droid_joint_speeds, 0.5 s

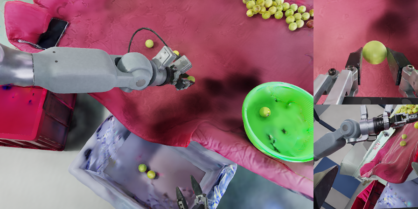R joints -112 70 35 118 65 -10 -49, 288 -107 449, 72 67 17, 49 -32 -81, 101. L joints -31 -61 90 -84 -113 18 -11, 635 -15 367, 47 -47 -74, -60 -79 12, 32. Camera 238 -53 1166, 31 14 -94, 37 -93 -1

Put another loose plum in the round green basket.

[0.00, 0.00, 0.00, 0.00, 0.00, 0.00, 0.00, 0.00, -0.04, 0.63, -0.02, -0.59, 0.10, -0.24, 0.49, 0.75]
